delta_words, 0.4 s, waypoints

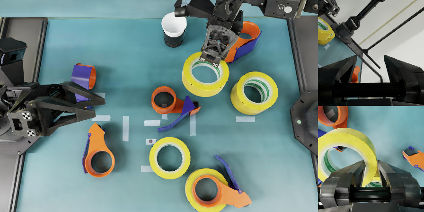R 125 525 286, -7 99 -12, 45 14 88, 20. L -135 372 107, 100 -3 -1, -3 -79 -62, 50. Camera 679, -4 96 28, 100 4 0

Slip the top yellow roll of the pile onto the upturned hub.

R left 60 down 10 near 10 ccw 1 tipleft 1 close 20 L right 6 down 10 near 3 tipaway 2 tipleft 2 open 1
